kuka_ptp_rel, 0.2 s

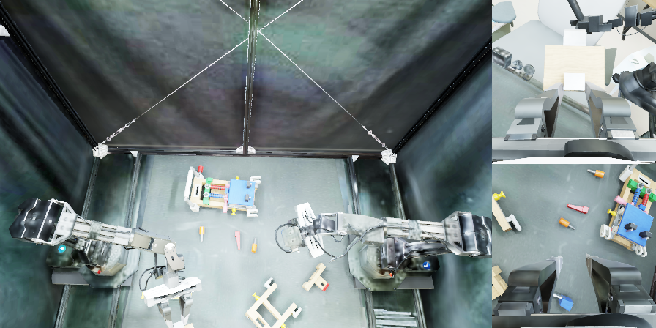R joints -7 -25 33 -2 50 -26, 46 -135 216, 9 49 -86, 92 29 26, 28. L joints -5 -12 39 -66 66 -100, -211 183 227, -85 -10 -51, -34 86 39, 26. Camera -215 28 1236, 44 -2 -90, 1 -100 3

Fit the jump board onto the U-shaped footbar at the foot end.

R: PTP_REL {A1 2.52, A2 -0.47, A3 0.32, A4 -0.28, A5 -1.94, A6 6.67}
R: GRIP(27.1)
L: PTP_REL {A1 3.36, A2 3.33, A3 -2.89, A4 -3.75, A5 2.72, A6 0.38}
L: GRIP(11.7)
